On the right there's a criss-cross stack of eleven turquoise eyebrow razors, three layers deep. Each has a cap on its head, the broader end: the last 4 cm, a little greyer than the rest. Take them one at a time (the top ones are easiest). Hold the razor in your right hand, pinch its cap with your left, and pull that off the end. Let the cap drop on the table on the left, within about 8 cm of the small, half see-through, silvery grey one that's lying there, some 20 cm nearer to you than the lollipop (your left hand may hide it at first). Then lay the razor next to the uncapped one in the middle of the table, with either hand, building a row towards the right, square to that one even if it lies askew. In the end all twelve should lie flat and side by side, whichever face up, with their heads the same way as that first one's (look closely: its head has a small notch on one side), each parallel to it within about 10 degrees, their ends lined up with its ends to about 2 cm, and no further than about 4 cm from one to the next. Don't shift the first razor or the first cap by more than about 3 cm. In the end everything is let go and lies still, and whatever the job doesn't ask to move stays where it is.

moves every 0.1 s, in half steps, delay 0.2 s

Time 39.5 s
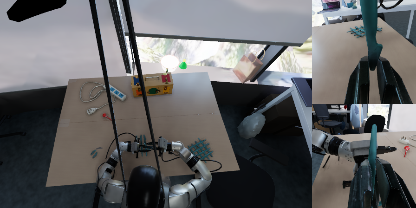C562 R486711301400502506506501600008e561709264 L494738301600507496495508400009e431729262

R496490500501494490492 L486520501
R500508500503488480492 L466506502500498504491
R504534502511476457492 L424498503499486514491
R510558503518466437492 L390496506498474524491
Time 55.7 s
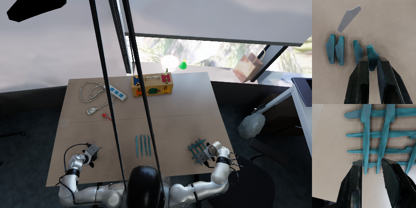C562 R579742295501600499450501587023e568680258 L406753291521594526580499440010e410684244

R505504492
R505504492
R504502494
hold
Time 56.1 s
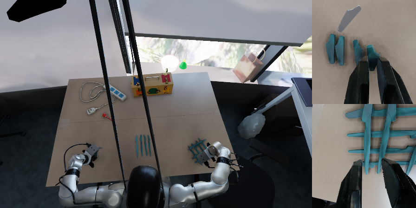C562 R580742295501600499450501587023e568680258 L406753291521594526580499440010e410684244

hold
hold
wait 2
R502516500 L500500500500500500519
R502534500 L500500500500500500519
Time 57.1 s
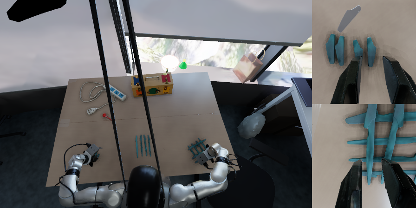C562 R579749294499600498450501587023e568683259 L406753291521594525580499440027e410684244

R508518501
R506510500
R504504500500498498476
R504504498498498498476
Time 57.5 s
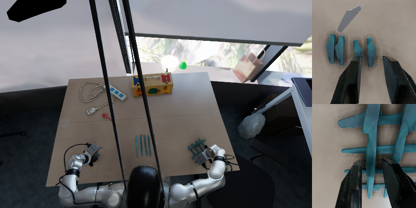C562 R580755294499600499451501587023e568686262 L406753291521594525580499440027e410684244

R506504496496498496489
R506504496496500496491
R504504494496500498491
R502504494498500498491
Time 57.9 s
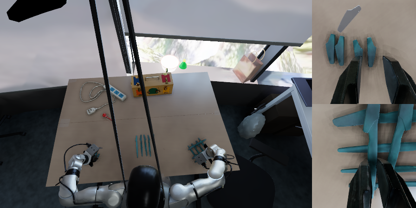C562 R580755295499600500451499587009e568686262 L406753291521594525580499440027e410684244

R502486494 L502486502
R502468494 L502472502
R460448503496508506491 L519460517515518491500
R417436512497516514491 L536454532531538484500
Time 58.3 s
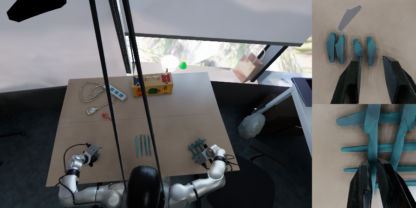C562 R580754294501600499451502587009e568685261 L406752291521595525581498441027e410684244

R365450517494526522491 L571460539540556471500
R337468517492532525491 L597466541542566465500
R323480516492538527491 L624474528531564462500
R323480516492540527491 L637474517521560460500
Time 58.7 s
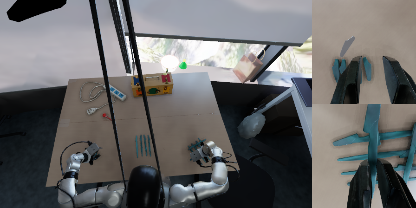C562 R566746295494600496461502592009e568680258 L414745296538586535565502424027e410686242

R325480516494540528491 L647476506511554461500
R327480516496540528491 L650476502506550464500
R343480515500538526491e470522558 L650484490496546466500
R357480514502534522491e464528559 L647492482490544471500
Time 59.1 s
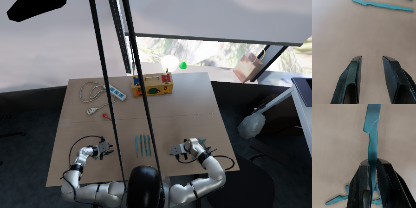C562 R536743298477597493483503598009e565680265 L438739303568567529534506406027e410689250

R395480515503526516491 L645494480486544477500
R427478515505518512491 L643488484489542479500
R463482513505510508491 L629484487489538483500
R479486509506504506491 L616486490489534485500
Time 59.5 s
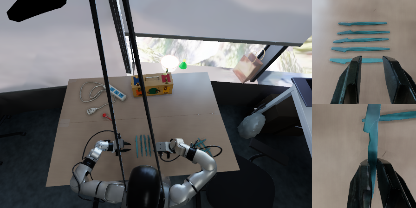C562 R513742299466594496500504600009e559684274 L466735304586550508509501400027e412701258

R488488507506500504491 L582490492491524491500
R490488507504498504491 L554494494494516494500
R490490505504496504492 L524498496498508500500
R490490507504498504492 L512494497
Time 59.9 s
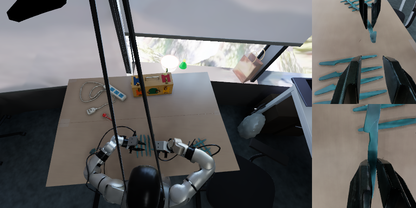C562 R511742300465594498505503600009e558684275 L486732302591540488490494401027e420711269

R490490507504498504492 L504494500
R494494504 L504490500
R496496502 L504490500
L504490500
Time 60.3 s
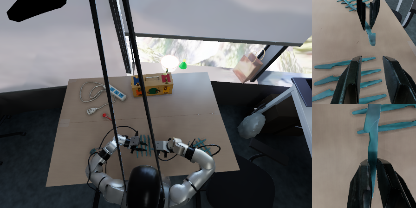C562 R510741300464593499504502600009e558684275 L487733302590541487489493401027e421712270

L504492498
L502494498
L500496500
hold
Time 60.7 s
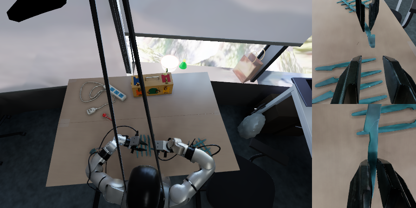C562 R510740301463593500504502600009e558684276 L488732302590541486488494401027e421712271

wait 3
L510502499
L520506499
L536512494
L543520489
L539520489498502504500
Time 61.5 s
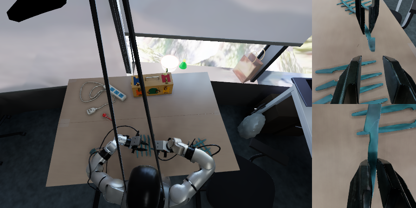C562 R510740301463593500504502600009e558684276 L490732302591540486487495401027e422712272

L530518492
L522514493
L518512493
L512508493500502500473
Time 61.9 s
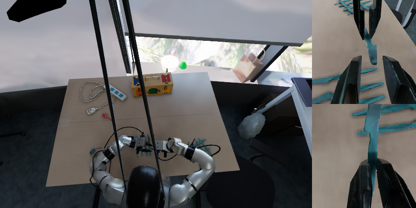C562 R510740301463593500504502600009e558684276 L496734301590541486487494401027e425714273

L508506495500502500473
L504504496500502500486
L504504496500500500491
L504502496500500500491
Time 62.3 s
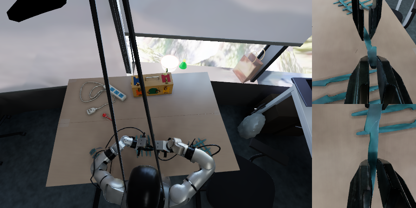C562 R510740301463593500504502600009e558684276 L497735301590542486487494401009e425715274

L506502496500502500491
L498500496
L490496497
L472486498
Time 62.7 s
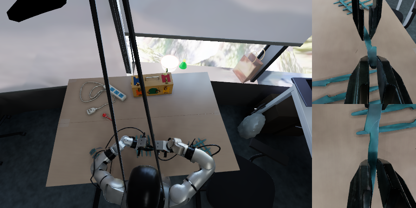C562 R510741301463593500504502600009e558684276 L497735301590542486487494401009e425715274

L456478499
R506502500 L446472500
R512504501500504496492 L442470502
R508502503494508494492 L448470502
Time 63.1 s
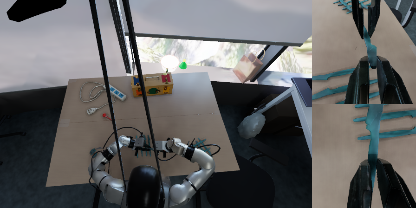C562 R509740300462592499502502600009e558684276 L491733301589542486487494401009e422712272

R500502504488512497492 L452472505
R497502510472532500492 L422484509500484502491
R497502512460546503492 L391494515502470506491
R495500520457568513492 L363506519505454512491
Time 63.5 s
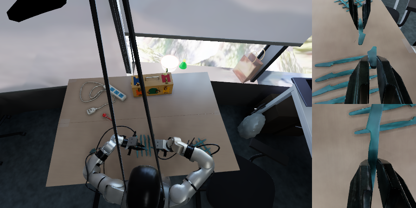C562 R510741301465594498509506599009e557684277 L482730301589543486488493401009e418708267

R498498526457582521492 L355510526507446514491
R494498524464592533492 L348514532509442515491
R490496523472594536492 L346510539509440515491
R483494521485594541492 L342512541507438518491
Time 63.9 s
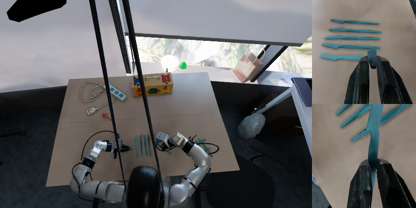C562 R510742305456590492547530583009e555689278 L458736301585552508516490402009e411700255

R480490525495594540492 L338514539505436520491
R468504528503588540492e491658426 L334518537501436520491e499510486
R466512530508580536492 L332524534495436520491e502522500
R483508541515552519492 L341536523491440519491
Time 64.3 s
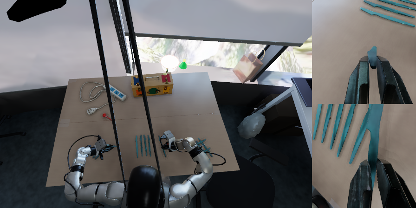C562 R509747306441580512576551540009e560701271 L431740306570560538551495414009e410696248

R490516535514528505492 L352546512485446517491
R485522517508506501492 L402554497485464511491
R486526505e476526494 L439556488487478509491
R492520499e482520495 L471540480488490507491
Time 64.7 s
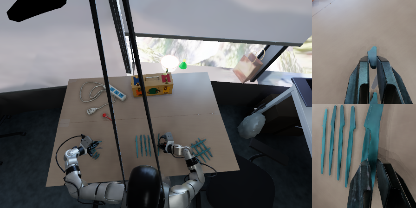C562 R503751312438570534578559521009e555719262 L405746313547566558578499437009e411702251

R500514496 L481518487494496504491
R504506494500500498514 L487506491
R502506494498500498510 L489502493
R498500494498500500506 L491504491
